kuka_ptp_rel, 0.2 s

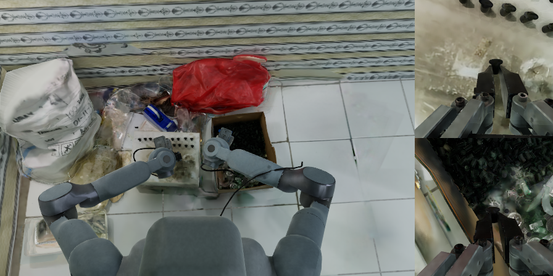R joints -15 66 -53 83 125 0 75, 467 -97 139, 23 -15 -96, -41 -91 4, 8. L joints 22 -53 50 -91 -119 9 -59, 455 121 128, 31 -5 -95, 25 -96 13, 8. Camera 49 -18 1552, 33 0 -94, 0 -100 0

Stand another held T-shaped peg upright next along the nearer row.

R: PTP_REL {A1 2.12, A2 -0.39, A3 -2.99, A4 3.36, A5 -0.02, A6 -3.80, A7 -1.29}
R: GRIP(3.0)
L: PTP_REL {A1 1.95, A2 2.79, A3 2.32, A4 -2.49, A5 8.93, A6 -5.30, A7 3.64}
L: GRIP(3.6)
